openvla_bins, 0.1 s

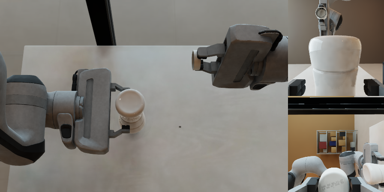R 110 -71 699, -100 0 1, 1 36 93, 37. L -43 33 836, 100 0 0, 0 94 -35, 77. Camera 915, 0 -35 -94

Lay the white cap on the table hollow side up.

128 128 128 128 128 128 0 119 123 116 134 128 128 255
